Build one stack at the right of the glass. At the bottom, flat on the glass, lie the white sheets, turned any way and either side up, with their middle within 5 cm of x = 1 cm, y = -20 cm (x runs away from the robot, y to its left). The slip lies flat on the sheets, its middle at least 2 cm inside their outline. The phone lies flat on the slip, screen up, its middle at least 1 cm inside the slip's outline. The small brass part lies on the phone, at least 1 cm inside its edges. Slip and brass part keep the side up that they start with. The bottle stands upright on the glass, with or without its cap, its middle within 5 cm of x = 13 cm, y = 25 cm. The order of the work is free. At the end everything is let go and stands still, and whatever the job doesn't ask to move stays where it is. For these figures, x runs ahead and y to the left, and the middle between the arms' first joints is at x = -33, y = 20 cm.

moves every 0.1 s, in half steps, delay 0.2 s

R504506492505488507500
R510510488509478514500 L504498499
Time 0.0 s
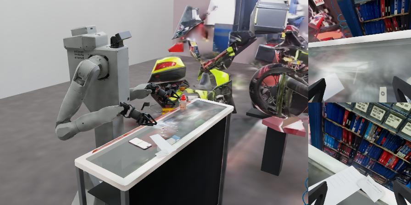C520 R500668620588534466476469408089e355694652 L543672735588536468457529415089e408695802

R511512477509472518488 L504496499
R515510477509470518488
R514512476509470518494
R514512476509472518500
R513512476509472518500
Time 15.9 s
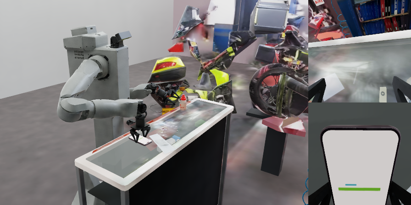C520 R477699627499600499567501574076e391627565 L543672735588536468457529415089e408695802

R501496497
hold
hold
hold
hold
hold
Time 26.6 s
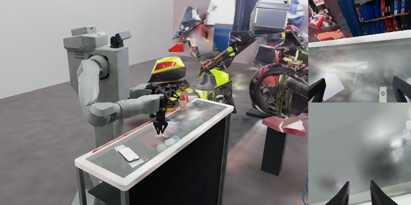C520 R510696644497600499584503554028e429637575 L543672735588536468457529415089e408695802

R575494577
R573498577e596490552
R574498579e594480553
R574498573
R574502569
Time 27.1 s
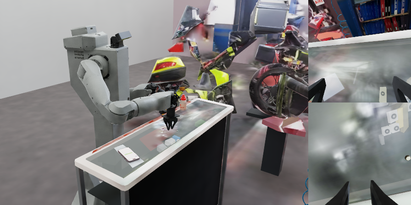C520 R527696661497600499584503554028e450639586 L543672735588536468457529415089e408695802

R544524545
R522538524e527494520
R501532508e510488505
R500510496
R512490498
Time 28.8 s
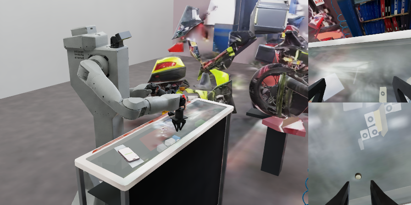C520 R540706671500600499585501553028e463638597 L543672735588536468457529415089e408695802

R498506501
R499504503
R499506503
R499504503
R499504503
R498504501
R501504502
R498498505
R495492508
R495500508
R495506504
R498506505
R496506506
R496504506500500500472
R494504507500500500472
R496504506502500499486
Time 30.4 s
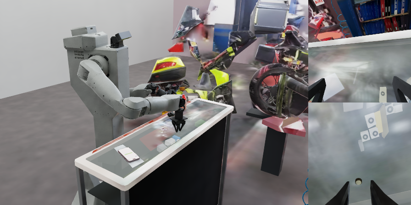C520 R540706671499600499584502553015e464638597 L543672735588536468457529415089e408695802

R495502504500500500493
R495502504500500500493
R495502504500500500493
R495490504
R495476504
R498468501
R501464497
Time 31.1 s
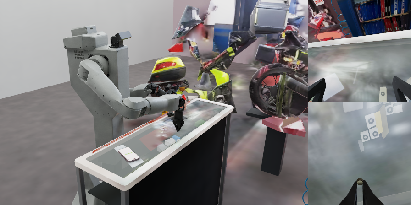C520 R539705673500600499584501554008e464638597 L543672735588536468457529415089e408695802

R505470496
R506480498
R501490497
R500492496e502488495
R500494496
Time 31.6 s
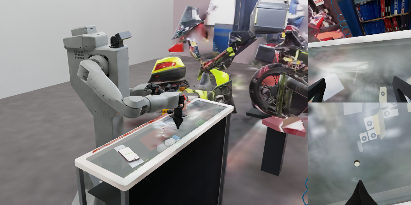C520 R539701674500600499584500554000e464636596 L543672735588536468457529415089e408695802

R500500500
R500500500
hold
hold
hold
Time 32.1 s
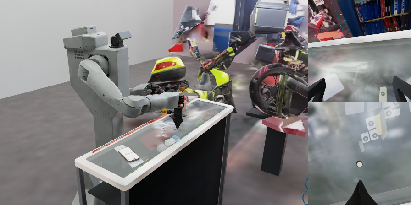C520 R538702673499600499584502554000e464636596 L543672735588536468457529415089e408695802

hold
R500500500500500500529
R500500500500500500529
R500500500500500500522
hold
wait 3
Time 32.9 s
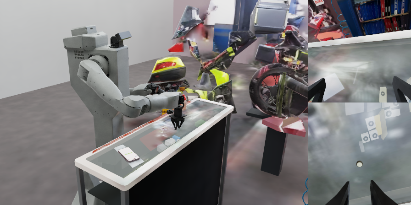C520 R538701673499600499584501554028e464636596 L543672735588536468457529415089e408695802

R489502517
R478506532
R478514532
R484520521
R490522514
R494522507
R497520503
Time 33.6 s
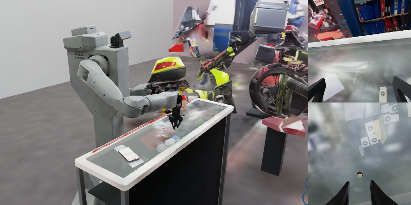C520 R535703677500600499584501554028e465637597 L543672735588536468457529415089e408695802

R499518503
R499514503
R496510501
R499506503
R499504503
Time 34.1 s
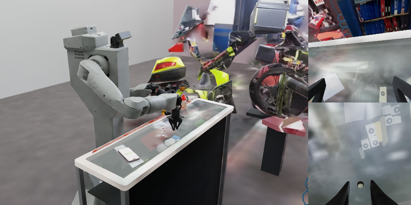C520 R535706678499600499584501553028e464638597 L543672735588536468457529415089e408695802

R499504503
R499504503
R499504503
R499504503
R499504503
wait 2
R498504501503500501471
R498504501503500501471
R501504502502500499485
R500502500500500500493
R500502500500500500493
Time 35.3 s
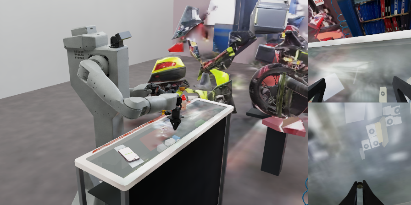C520 R535706678499600499584502554008e464638598 L543672735588536468457529415089e408695802

R500502500502500499493
R500490500
R500476500
R500468500
R501462497
R503470497
R504478494
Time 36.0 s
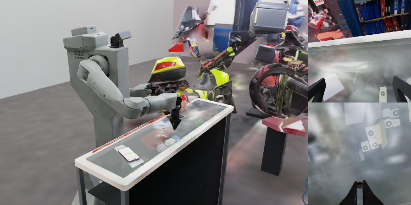C520 R534704679499600500584501554008e464638598 L543672735588536468457529415089e408695802

R500488496
R499490496
R499490496
R499490496
R500492496
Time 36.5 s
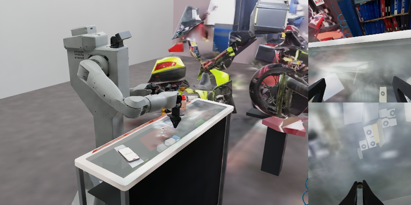C520 R535702679499600500584501554008e465637597 L543672735588536468457529415089e408695802

R500494496
hold
hold
hold
hold
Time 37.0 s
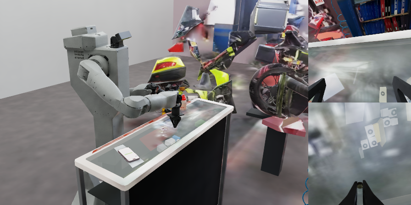C520 R535701678499600500584501554008e463636595 L543672735588536468457529415089e408695802

R486488484
R470478466
R454474440
R448478423
R439488416
R437498417
R437502421
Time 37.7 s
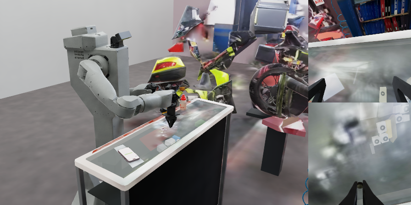C520 R524696666499600500584501554008e453632585 L543672735588536468457529415089e408695802

R437502421
R437502423
R435506422
R436506424
R436504424
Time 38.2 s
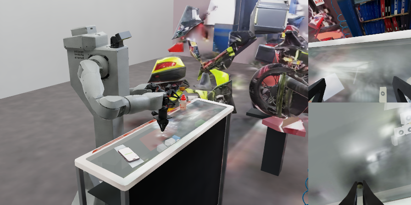C520 R509695647499600500584501554008e432628572 L543672735588536468457529415089e408695802

R437504423
R437504423
R437504423
R436504425
R436504425e400484488
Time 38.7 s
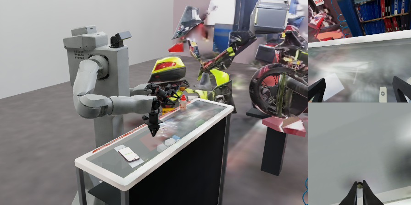C520 R494695629499600500584501554008e410622565 L543672735588536468457529415089e408695802

R434504424498502501493e397482493
R429510424
R426510425
R432504420
R432502420
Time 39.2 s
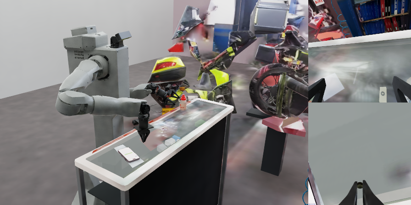C520 R479695611499600499584501554008e386615563 L543672735588536468457529415089e408695802

R429502417
R427502416
R445516437
R461530459
R482532485
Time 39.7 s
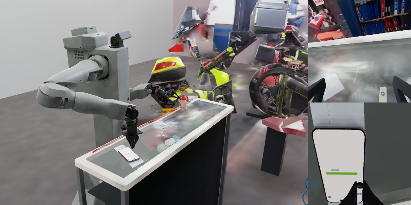C520 R463696591500600498585501553008e367607564 L543672735588536468457529415089e408695802

R493524498
R500512500
R501506502
R501504502
R500504500
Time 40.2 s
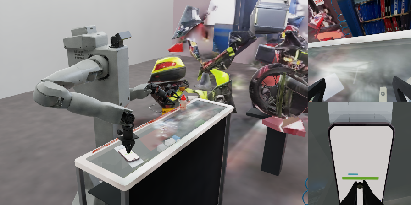C520 R461700591499600499585501553008e364606565 L543672735588536468457529415089e408695802

R500504500
R500504500
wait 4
R500500500500502500522
R500500500500502500522
R500500500500500500517
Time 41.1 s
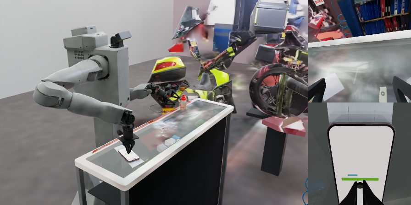C520 R461700591499600499585501553019e364606565 L543672735588536468457529415089e408695802

hold
hold
hold
hold
R500478500500500500540
R500458500500500500540
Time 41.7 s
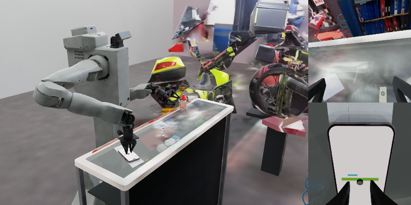C520 R461700591499600499585501553028e364606565 L543672735588536468457529415089e408695802

R502430499500500500540
R504410499499500498529
R505422496499500496517
R501442497499500498506
R497472499
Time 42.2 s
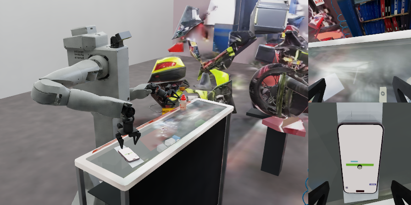C520 R462685591499600499585501553089e361603566 L543672735588536468457529415089e408695802

R500488500
hold
hold
hold
hold
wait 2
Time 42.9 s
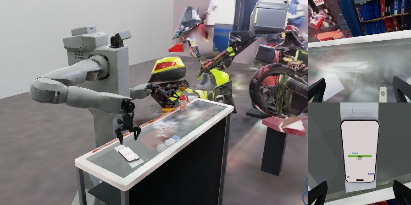C520 R462682591499600499585501553089e360602566 L543672735588536468457529415089e407695800

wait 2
L494504513495490504500
L490508525490482508500
L485512533486474509500
L481514535485474512500
L479514535483472513500
L482512537485472512500
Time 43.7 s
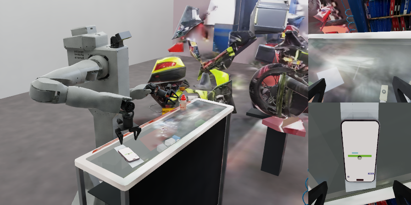C520 R462682591499600499585501553089e360602566 L542674740590539479469521407089e402695791

L481512535485474512500
L482514539483474513500
L485516552483470511500
L489520562483470511500e479494450
L496522570487476511500e494498489
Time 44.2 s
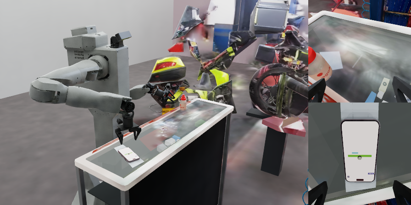C520 R462682591499600499585501553089e360602566 L538677751589545496491507401089e393695775

L503520571492486507500
L513518576499492503500
L517520568499496503500
L518520555e514500572
L517514545e513498581
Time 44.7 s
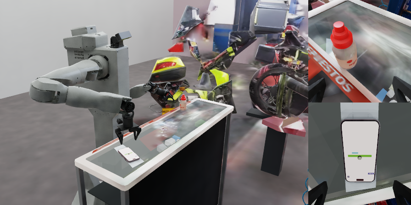C520 R462682591499600499585501553089e360602566 L540682771586550505506500400089e392695774

L511506524
L502506516
hold
L499502496
hold
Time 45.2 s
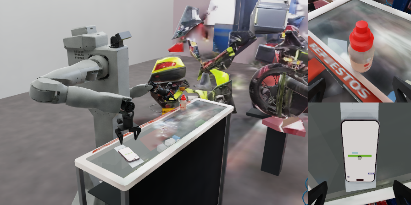C520 R462682591499600499585501553089e360602566 L542683776586550505505500400089e394695782

hold
hold
hold
L517508500
L537516501
L558524500e555514529
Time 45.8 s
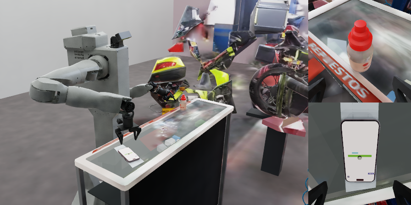C520 R462682591499600499585501553089e360602566 L542684776586551505505500400089e396695783

L572516499e571516536
L568516500
L561518503
L549518501
L543518501e540502528
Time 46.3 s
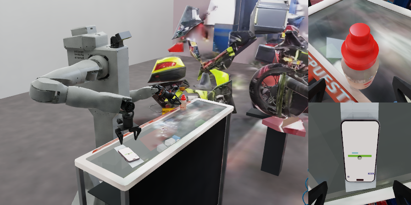C520 R462682591499600499585501553089e360602566 L555691776586551505505500400089e406698788

L528504500499502498460e526500529
L513498501501502497460
L505494502501500497474
L503494501500500500495
L503494501
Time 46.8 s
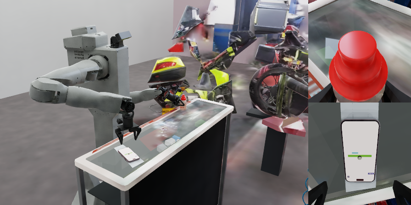C520 R462682591499600499585501553089e360602566 L560694776586551504505500400053e412699790

L503496501
L503496501
L502484499500500500506
L502470499
L503462501
L503458501e514496527
L502474499e510496526
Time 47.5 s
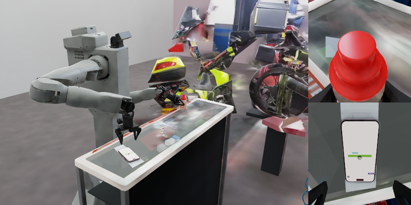C520 R462682591499600499585501553089e360602566 L560692776585553504504501400053e413699791

L502486499
L499494503
L498498501
hold
L492498477499504498500
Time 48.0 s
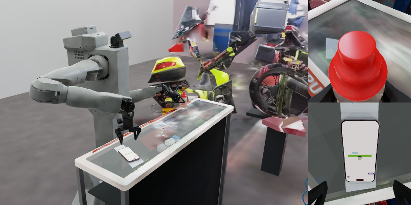C520 R462682591499600499585501553089e360602566 L561688777585552504505500400053e414698794

L484498457501510497500
L472496425499518498500e487488535
L463500411500522500500e488486543
L460498402502524499500
L460496397502524499500
L461496395500526500500e511490534
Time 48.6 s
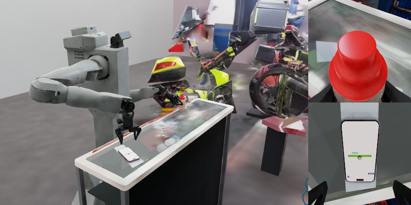C520 R462682591499600499585501553089e360602566 L553688754585552489487500401053e413696799

L462496397500526500500e521490539
L464494402501524497500
L469492403500522496500
L470488400499522496500
L470490402499524498500e549500516
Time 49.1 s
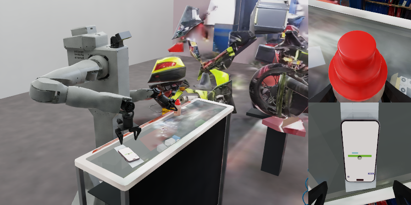C520 R462682591499600499585501553089e360602566 L543689730580552472467499406053e415695804

L470490402501524497500e558500519
L472490406501524497500
L474492405501522497500
L472494402501522497500
L475496409499520498500e562506490
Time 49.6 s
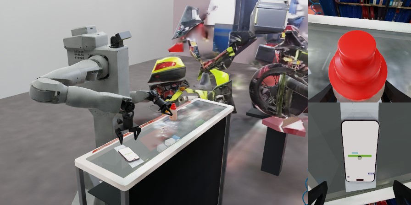C520 R462682591499600499585501553089e360602566 L533688704573552455448499415053e425696804

L481494420499518498500e564502494
L493510453501510497500
L507526485500502496500
L506530500e520490527
L501528504e524488530
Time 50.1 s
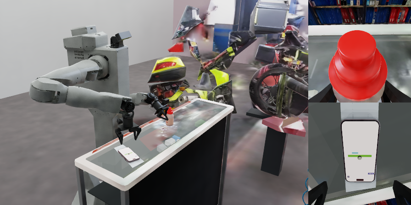C520 R462682591499600499585501553089e360602566 L528688686567550445437499422053e435697802

L501522504
L510510505
L507506502
L505504502e514496508
L505502502e514496508
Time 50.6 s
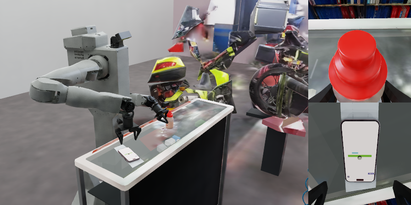C520 R462682591499600499585501553089e360602566 L527694687566551445437499423053e437696806

L505502502
L504502500
L504502500
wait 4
L500502500500500500537
L500500500500500500537
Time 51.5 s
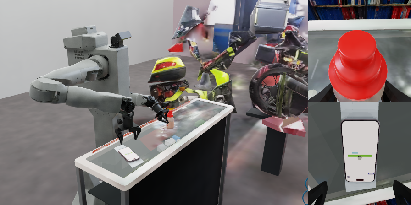C520 R462682591499600499585501553089e360602566 L528694687567550445437500423059e438695807

L501500502500500500525
L498502501501500502505
L498504501
hold
hold
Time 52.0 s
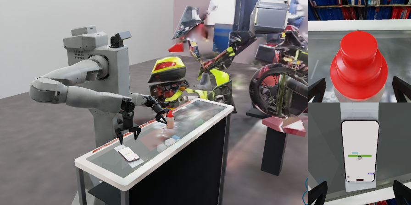C520 R462682591499600499585501553089e360602566 L528694687567550445437499423089e438695808

L481488513
L464474528
L448458543
L431466551e475468571
L440472546e487466569
L454474538
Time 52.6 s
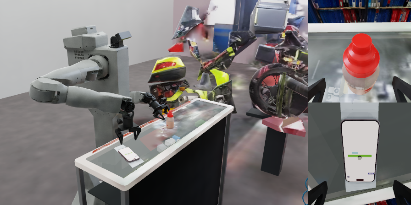C520 R462682591499600499585501553089e360602566 L518686695567551445437499422089e434693813

L477484519
L490498508
hold
hold
hold
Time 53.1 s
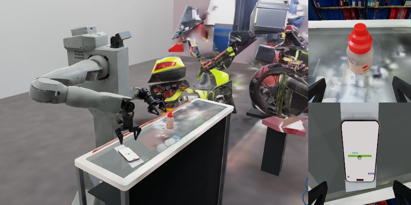C520 R462682591499600499585501553089e360602566 L514682698567550445437499422089e432689821

hold
hold
hold
hold
hold
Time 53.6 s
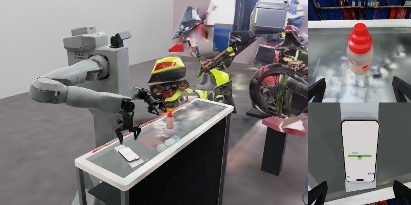C520 R462682591499600499585501553089e360602566 L514682698567550445437499422089e432689821

hold
hold
hold
hold
hold
